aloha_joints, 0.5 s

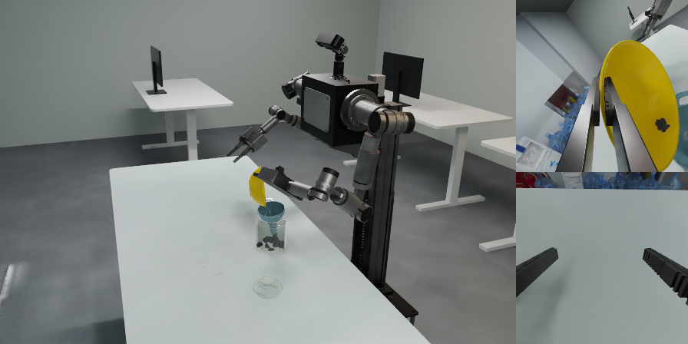R joints 64 -70 -68 -139 29 64 2, 316 -398 187, 80 1 -60, 0 -100 -1, 92. L joints -96 -97 73 -122 -79 95 92, 401 175 307, 31 -95 -7, -77 -21 -60, 5. Camera 953 1673 902, -33 -88 -34, -94 35 0
[-1.674, -1.685, 1.279, -2.135, -1.378, 1.658, 1.597, 0.05, 1.125, -1.219, -1.184, -2.430, 0.513, 1.118, 0.035, 1.00]

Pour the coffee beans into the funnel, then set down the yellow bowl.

[-1.654, -1.689, 1.258, -2.134, -1.412, 1.656, 1.657, 0.00, 1.136, -1.222, -1.188, -2.433, 0.508, 1.129, 0.035, 1.00]
